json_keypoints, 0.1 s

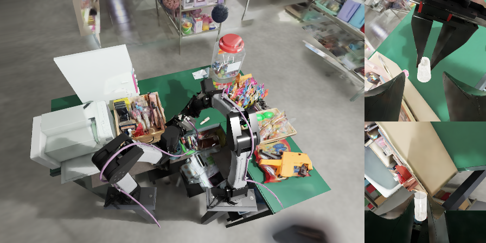R 380 10 130, 15 72 -68, -39 -59 -71, 16. L 345 23 139, 95 -30 -12, -32 -80 -50, 51. Camera -175 13 937, 54 -1 -84, 1 -100 2
{"right": {"points": [361.8, -75.9, 211.9, 387.1, 20.7, 142.9, 373.1, -0.8, 117.3]}, "left": {"points": [231.6, 58.6, 153.5, 333.9, -6.1, 121.4, 356.5, 51.3, 157.4]}}

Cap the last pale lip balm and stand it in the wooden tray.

{"right": {"points": [362.0, -75.8, 212.1, 384.1, 16.0, 137.3, 376.4, 4.1, 123.2]}, "left": {"points": [234.1, 55.6, 154.7, 336.2, -9.9, 123.5, 359.1, 48.3, 159.6]}}
